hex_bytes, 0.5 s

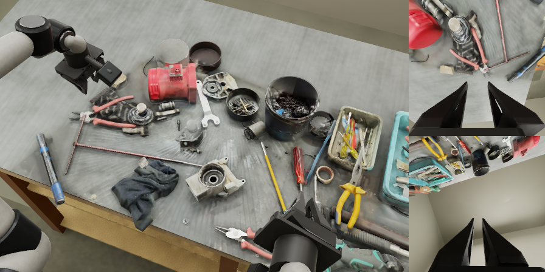R 149 584 233, 31 36 88, -86 -29 42, 16. L -288 816 638, 1 100 -3, -51 -2 -86, 41. Camera 947, 0 86 51, 100 0 0

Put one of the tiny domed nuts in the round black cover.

800800800800800800D147E57FD7FC7FC7E880487B
